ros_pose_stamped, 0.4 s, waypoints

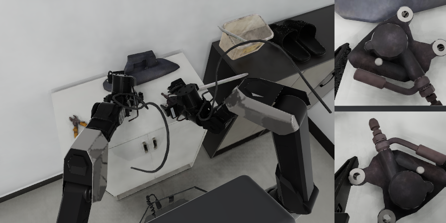R 449 -159 32, 81 12 -57, 14 -99 0, 91. L 549 -4 30, 71 -20 -67, -27 -96 0, 106. Camera 66 38 670, 47 -21 -86, -42 -91 0
right_pose: {position: {x: 0.4490, y: -0.1593, z: 0.0317}, orientation: {x: -0.883, y: -0.062, z: -0.463, w: 0.034}}
right_gripper: {position: 0.0907}
left_pose: {position: {x: 0.5487, y: -0.0039, z: 0.0298}, orientation: {x: 0.906, y: -0.125, z: 0.402, w: 0.053}}
left_gripper: {position: 0.1060}

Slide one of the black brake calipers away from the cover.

right_pose: {position: {x: 0.4468, y: -0.1580, z: 0.0306}, orientation: {x: -0.883, y: -0.063, z: -0.464, w: 0.032}}
right_gripper: {position: 0.0502}
left_pose: {position: {x: 0.5512, y: -0.0013, z: 0.0317}, orientation: {x: 0.905, y: -0.120, z: 0.405, w: 0.054}}
